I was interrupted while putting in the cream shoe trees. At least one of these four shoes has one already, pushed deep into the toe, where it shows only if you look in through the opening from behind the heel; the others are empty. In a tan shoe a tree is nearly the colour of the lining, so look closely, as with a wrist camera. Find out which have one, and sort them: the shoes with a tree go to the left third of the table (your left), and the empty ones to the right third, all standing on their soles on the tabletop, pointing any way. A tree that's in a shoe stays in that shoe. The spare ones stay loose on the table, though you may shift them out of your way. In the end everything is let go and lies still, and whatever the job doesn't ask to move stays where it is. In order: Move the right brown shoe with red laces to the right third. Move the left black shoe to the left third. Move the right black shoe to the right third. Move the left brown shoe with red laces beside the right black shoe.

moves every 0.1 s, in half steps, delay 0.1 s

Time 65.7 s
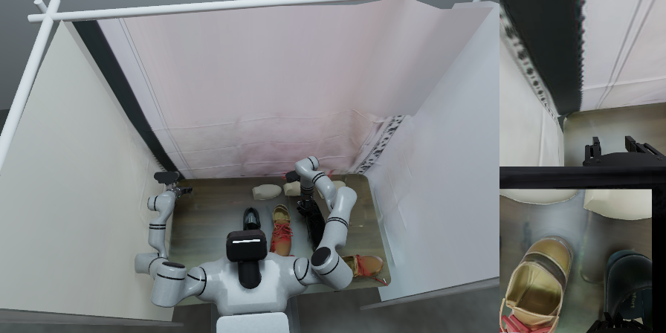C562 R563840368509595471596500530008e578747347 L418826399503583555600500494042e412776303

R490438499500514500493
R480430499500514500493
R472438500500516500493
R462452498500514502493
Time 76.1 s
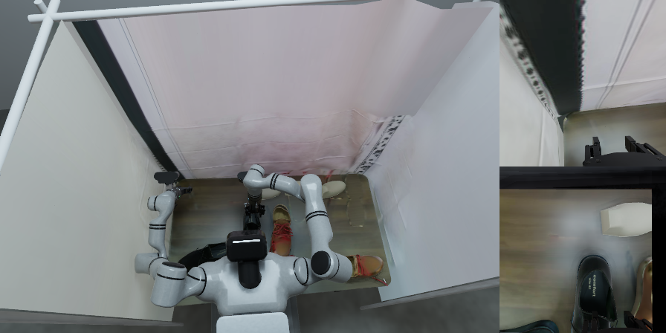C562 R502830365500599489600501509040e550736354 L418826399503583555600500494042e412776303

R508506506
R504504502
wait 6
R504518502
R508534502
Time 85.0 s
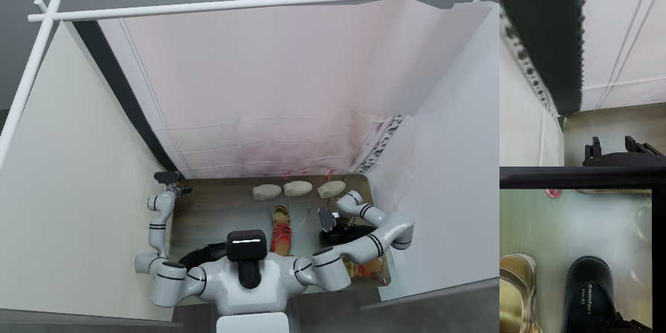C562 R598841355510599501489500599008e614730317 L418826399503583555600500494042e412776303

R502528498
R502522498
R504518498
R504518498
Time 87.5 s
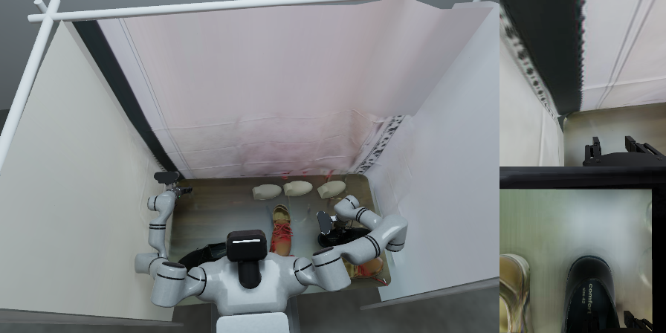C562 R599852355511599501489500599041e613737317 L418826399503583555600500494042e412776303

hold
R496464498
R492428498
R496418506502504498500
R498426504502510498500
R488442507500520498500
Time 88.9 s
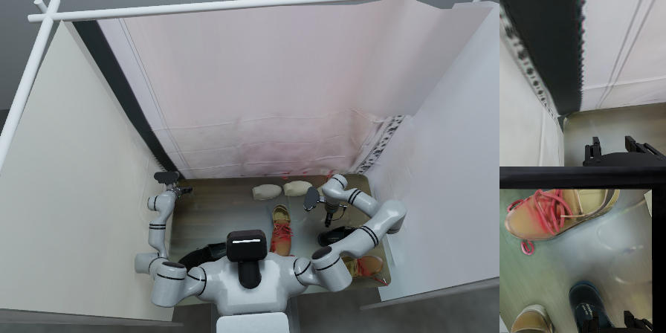C562 R584827358512599493539502592041e608728328 L418826399503583555600500494042e412776303

R455498513498532500500
R455498513498532500500
R455500513498532498500
R457500511498532498500
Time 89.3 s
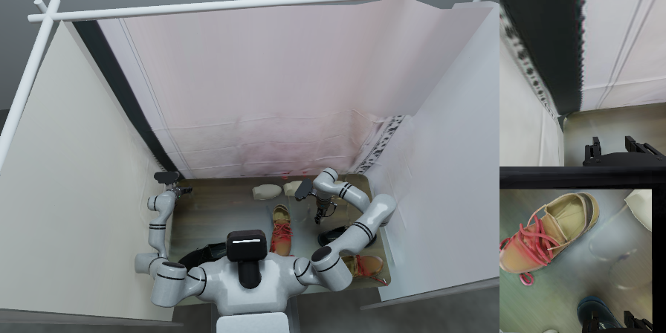C562 R575826361511599489561502579041e602732335 L418826399503583555600500494042e412776303

R455500511498530500500
R457500511498532500500
R455500511498532500500
R455500511498532498500
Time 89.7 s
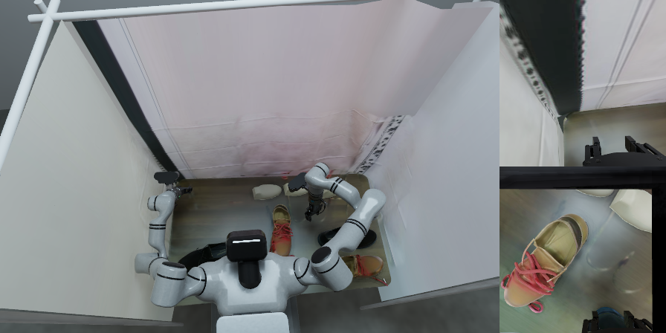C562 R567826363509599485579502561041e596734340 L418826399503583555600500494041e412776303

R455498513498532498500
R453500511498532500500
R453500511498534500500
R451500513498532500500
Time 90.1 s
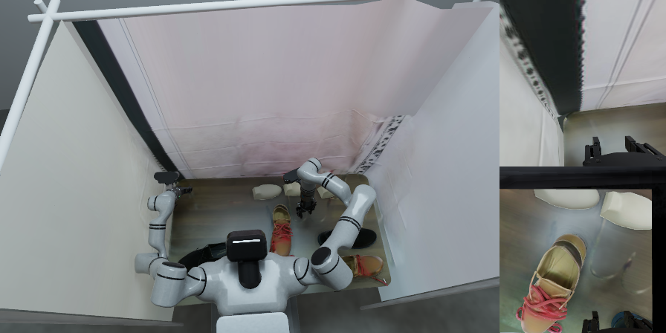C562 R558826366506598482592501538041e589736345 L418826399503583555600500494041e412776303

R451502513498532500500
R453506511498530500500
R459506511498524500500
R464506508500518500500
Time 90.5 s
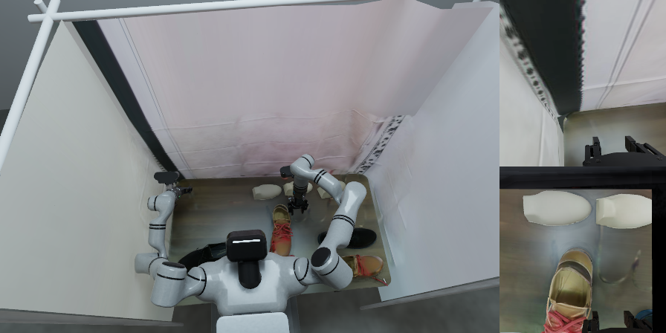C562 R549827368503598480599500515041e583738348 L418826399503583555600500494041e412776303

R476504505500510500500
R484506505500508500500
R486508505500510500500
R486508505500508500500
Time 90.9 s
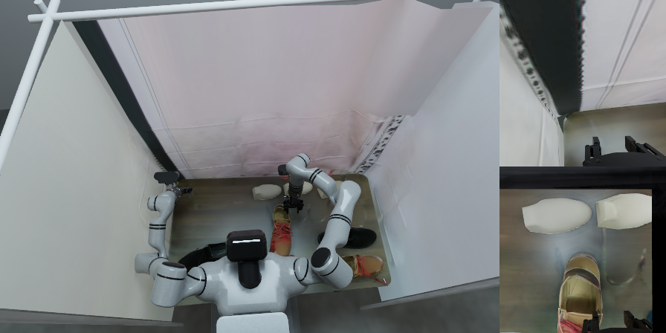C562 R544829369501598479600500506041e579739349 L418826399503583555600500494042e412776303

R486508505500508500500
R488510503500508500500e488516501
R488510503500508500500
R492508500
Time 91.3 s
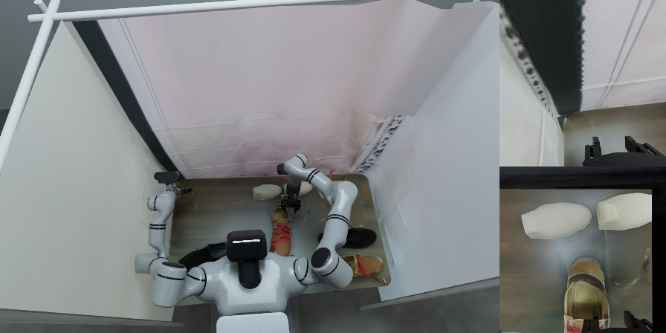C562 R542830370500598479600500500041e577741350 L418826399503583555600500494042e412776303

R496502500
hold
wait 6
R498528496
R495552490
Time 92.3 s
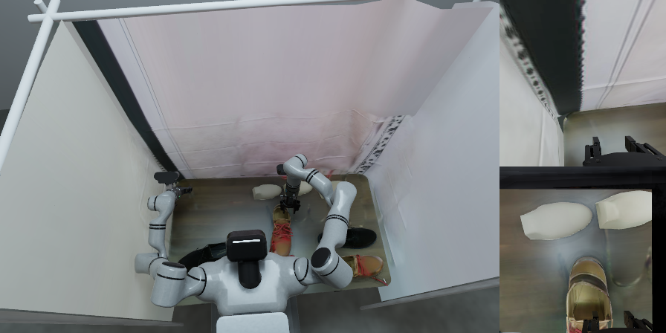C562 R541832371499598480600500498041e576742350 L418826399503583555600500494041e412776303

R499546486
R499538488
R501536490
R503534488
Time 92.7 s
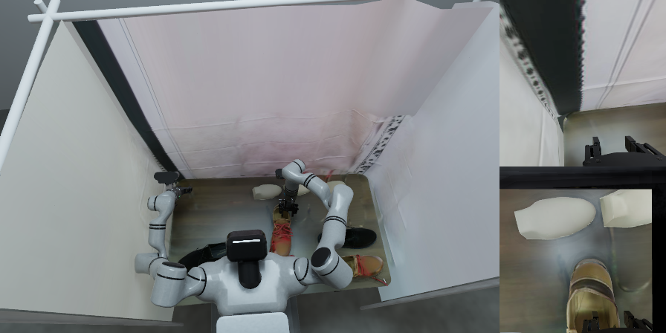C562 R540840369499598480600500498041e575747348 L418826399503583555600500494041e412776303

R504528492
R504522492
R504518492
R504518494
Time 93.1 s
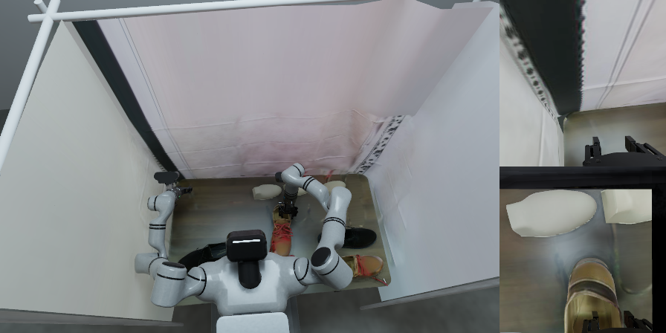C562 R540845368499598480600500498041e574749347 L418826399503583555600500494041e412776303

R504518494
R504518494
R504514494
R504508494
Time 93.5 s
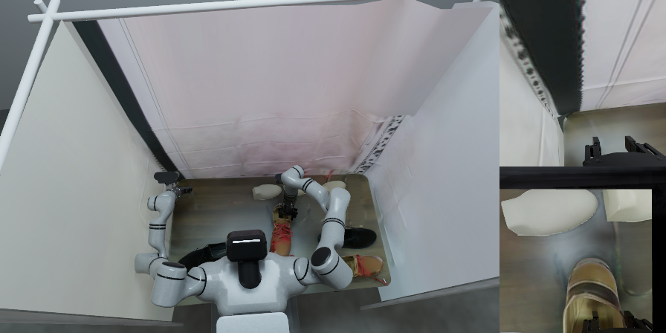C562 R540848367499598480600500498041e574751347 L418826399503583555600500494041e412776303

R504504496
R504504498
R502504498
R502502496
hold
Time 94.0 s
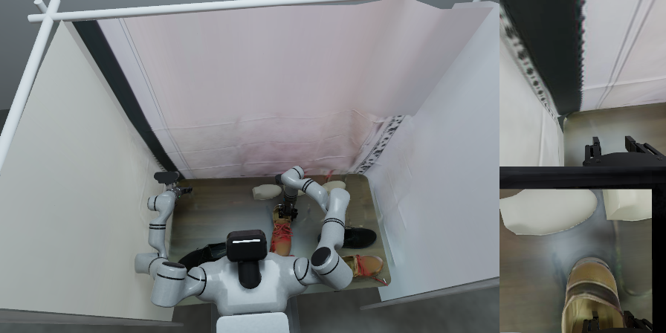C562 R540849367499598479600500498041e574751347 L418826399503583555600500494041e412776303

hold
hold
hold
R502500500500502500460
R502500500500502500460
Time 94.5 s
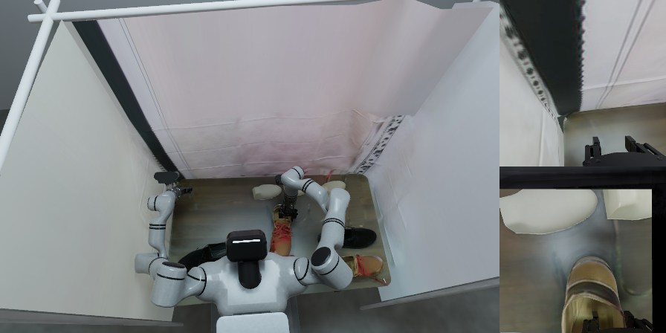C562 R540849367499598479600500498034e574751347 L418826399503583555600500494041e412776303

R500500500500500500473
R496500500500500502485
R496500500500500502485
R498500500500500500485
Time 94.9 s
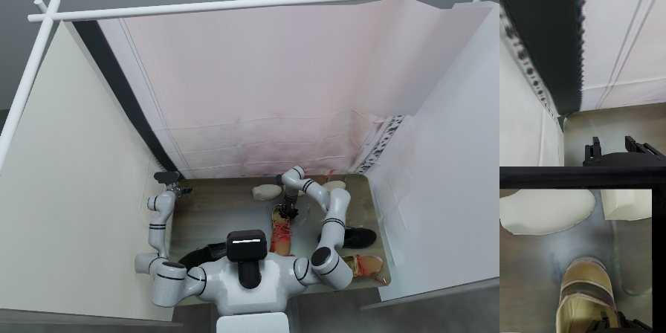C562 R541849367500598479600500498016e574751347 L418826399503583555600500494041e412776303

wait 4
R498480500
R500460500
R502444502
R504440504
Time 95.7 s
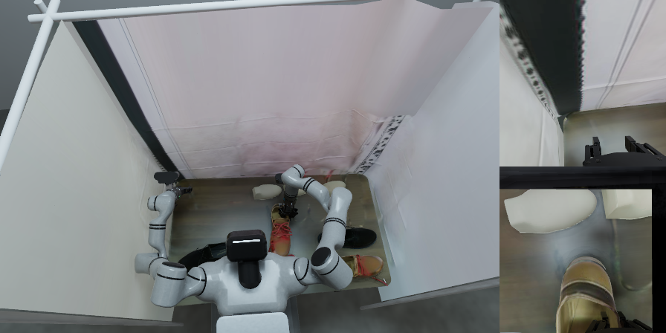C562 R540844366499598479600500498016e575749347 L418826399503583555600500494041e412776303

R504462504
R504488506
R504498502
hold
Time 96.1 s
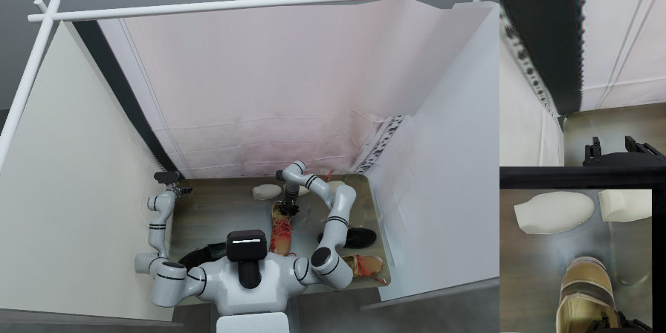C562 R540838367499598479600500498016e577746348 L418826399503583555600500494041e412776303

hold
R506474502500488500490
R510452505500474500490
R519444511502468500490
R527448512502466500490
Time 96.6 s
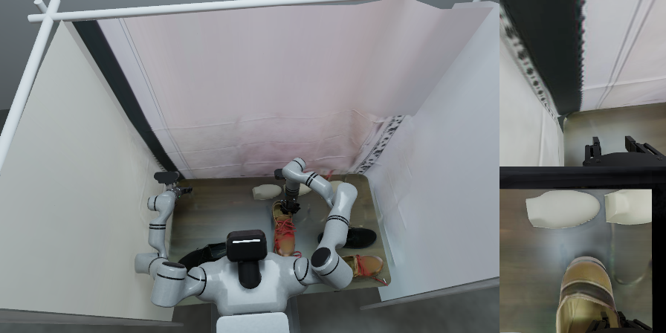C562 R542832367502598479599500511016e578743349 L418826399503583555600500494041e412776303

R535454514500466500490
R537460516500466500490
R541468518500466500490
R543472517502466498490
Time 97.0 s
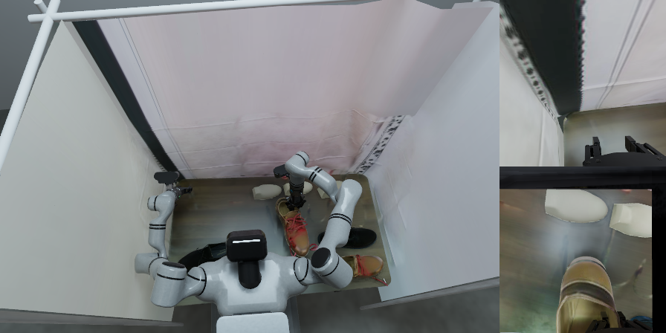C562 R549823369507598480593501538016e580736350 L418826399503583555600500494041e412776303

R545478517502468498490
R547482517500466498490
R549486517500466498490
R551490517502466498490
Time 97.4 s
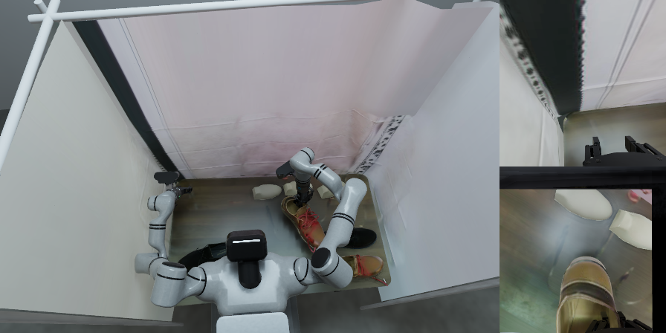C562 R556819372511598483581501558016e582733349 L418826399503583555600500494041e412776303

R551496517502466498490
R553498515500468498490
R551500517500468498490
R551502517502466498490
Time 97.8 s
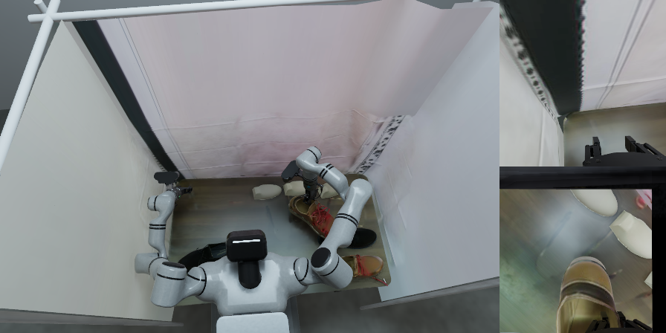C562 R566817376515598487559501580016e586731348 L418826399503583555600500494041e412776303

R553502517502466498490
R555502517500466498490
R555502519500468498490
R555502519502468498490
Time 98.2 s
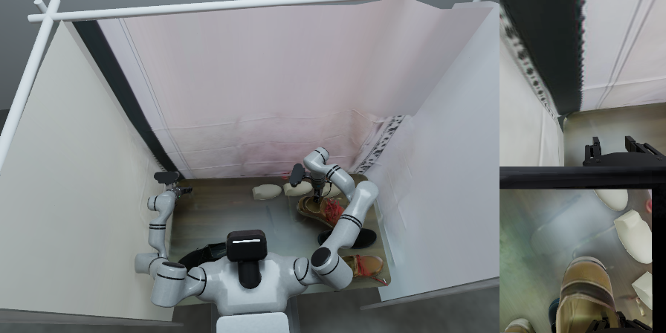C562 R575818380518598492535501594016e591729345 L418826399503583555600500494041e412776303

R559504518502468498490e527506480
R561508516502468498490e527508478
R563512518500468498490
R565512520500466498490
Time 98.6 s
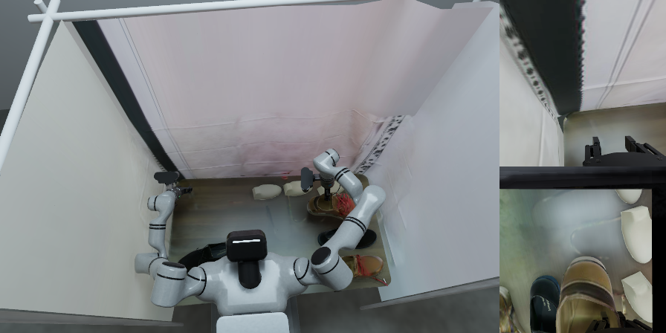C562 R586819384519598497509501600016e596730341 L418826399503583555600500494041e412776303

R553526517502476498490
R541540510502484498490
R522558503500492498490
R512570499
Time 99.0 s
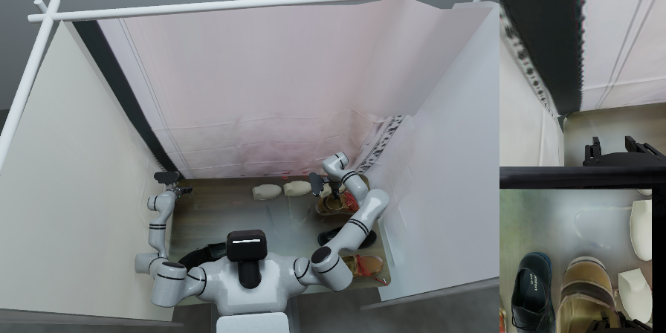C562 R594825387519598502492500600016e598732339 L418826399503583555600500494041e412776303

R504570496
R502548498
R504538498
R506538500
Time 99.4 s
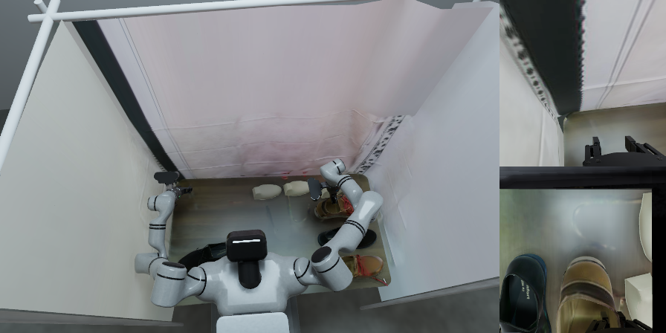C562 R594837387519598501492500600016e596739339 L418826399503583555600500494041e412776303

R506536498
R506530498
R506524498
R508520498
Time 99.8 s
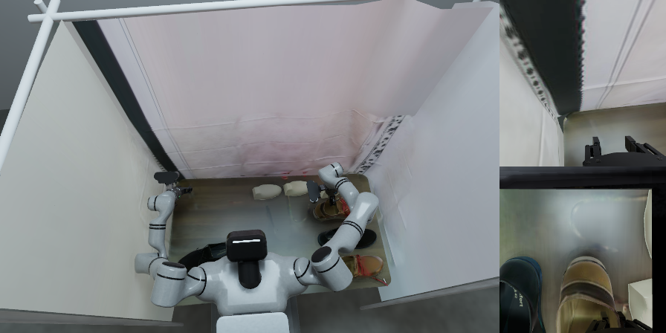C562 R594844387519598502492500600016e594743339 L418826399503583555600500494041e412776303

R508516500
R508516500
R506516500
R506516498
